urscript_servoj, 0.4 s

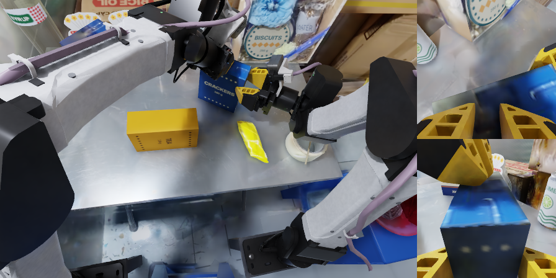R joints -19 112 38 57 -72 -16, 396 -195 110, 58 81 -8, 81 -58 0, 46. L joints -37 119 99 -27 10 10, 433 -132 160, 45 -55 -71, -78 -63 0, 19. Camera 59 -8 551, 40 -15 -91, -16 -98 9
servoj([-0.3296, 1.9627, 0.6625, 0.9978, -1.2591, -0.2853]) # right
rq_move(130) # right
servoj([-0.6518, 2.0684, 1.7331, -0.4652, 0.1827, 0.1682]) # left
rq_move(203) # left

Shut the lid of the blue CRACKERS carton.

servoj([-0.3295, 1.9627, 0.6625, 0.9978, -1.2588, -0.2870]) # right
rq_move(156) # right
servoj([-0.6610, 2.0438, 1.6723, -0.4327, 0.1695, 0.1561]) # left
rq_move(201) # left
